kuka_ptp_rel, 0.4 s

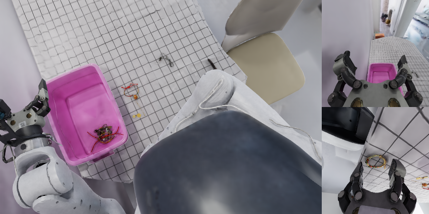R joints -11 -95 -37 -96 -28 -2 62, 157 52 14, -1 0 -100, 87 49 -1, 76. L joints 73 -85 -101 -141 78 -2 -66, 472 289 490, 99 0 -12, 0 -100 0, 121. Camera 186 25 1043, 16 -8 -98, -43 -90 0

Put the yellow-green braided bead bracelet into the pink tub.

R: PTP_REL {A1 -0.05, A2 -0.12, A3 -0.18, A4 0.23, A5 -0.21, A6 -0.48, A7 -0.23}
R: GRIP(35.3)
